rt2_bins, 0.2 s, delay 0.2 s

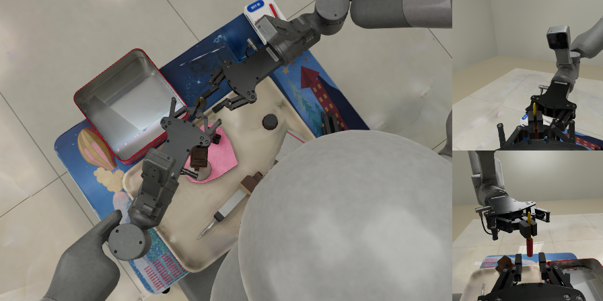R 319 -55 271, -2 100 -7, 100 2 -2, 24. L 318 -24 310, 48 -88 0, -88 -48 0, 3. Camera 107 74 1241, 13 -9 -99, -59 -81 0

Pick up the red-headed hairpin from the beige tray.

0 128 133 128 128 128 128 173 128 128 128 128 128 128 255
